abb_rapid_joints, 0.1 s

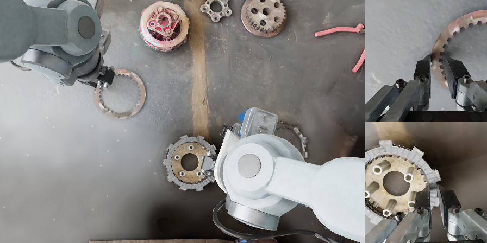R joints -3 67 -92 86 144 0 49, 301 -80 35, 0 -1 -100, -8 -100 1, 10. L joints 3 -59 87 -66 -132 27 -34, 418 204 12, 0 0 -100, -2 -100 0, 16. Camera 280 52 699, 15 -6 -99, 23 -97 10
T_ROB_R: MoveAbsJ [-3.2,66.6,-91.7,86.3,144.5,0.1,48.5], vmax, fine, tool0;
T_ROB_R: g_MoveTo 10.4;
T_ROB_L: MoveAbsJ [2.6,-59.4,86.8,-66.3,-132.2,26.6,-33.5], vmax, fine, tool0;
T_ROB_L: g_MoveTo 16.3;

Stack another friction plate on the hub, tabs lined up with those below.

T_ROB_R: MoveAbsJ [-2.6,66.3,-91.6,87.5,144.7,0.4,49.2], vmax, fine, tool0;
T_ROB_R: g_MoveTo 24.6;
T_ROB_L: MoveAbsJ [2.8,-59.4,86.8,-66.3,-132.2,26.5,-33.5], vmax, fine, tool0;
T_ROB_L: g_MoveTo 0.0;
